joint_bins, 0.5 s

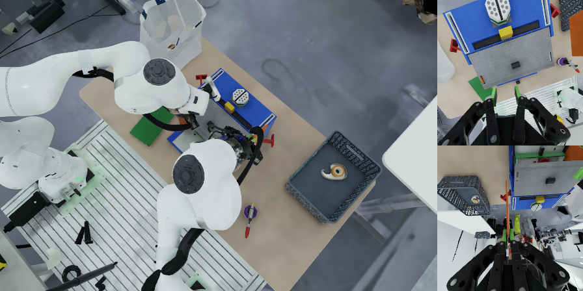R joints 34 -22 1 -119 -27 126 -133, 502 -153 395, 59 -1 -80, 2 100 0, 5. L joints -61 -4 23 -107 5 111 -23, 465 64 263, 14 -4 -99, -31 -95 -1, 44. Camera 255 -259 1183, 21 20 -96, 68 -73 0

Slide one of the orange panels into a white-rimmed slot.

123 158 127 156 123 137 128 0 127 98 129 103 131 127 187 117
